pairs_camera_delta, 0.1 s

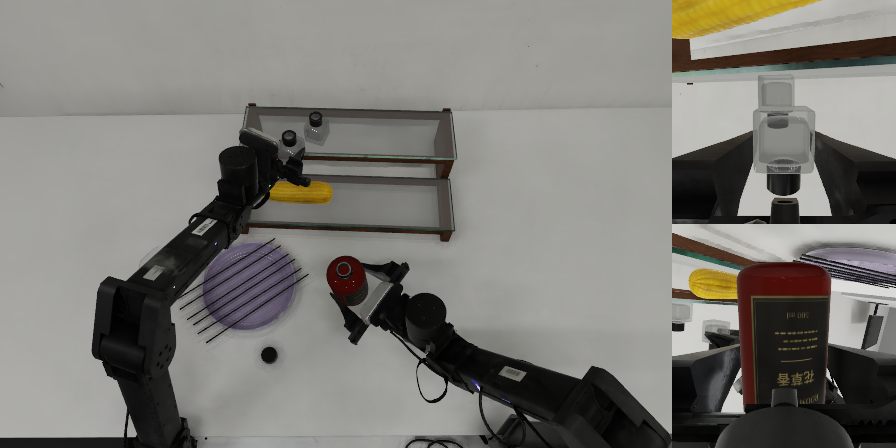R 21 107 833, -75 -45 48, -61 76 -23, 69. L -92 -157 913, 45 -61 65, -89 -40 23, 44. Camera 906, -2 -47 -88

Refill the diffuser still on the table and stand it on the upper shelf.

R: position x=-20 y=+27 z=+6 rotation rx=-5.7 ry=-3.9 rz=+4.6 grip=-41 | L: position x=-44 y=-45 z=+20 rotation rx=-1.1 ry=-4.3 rz=-8.2 grip=-44
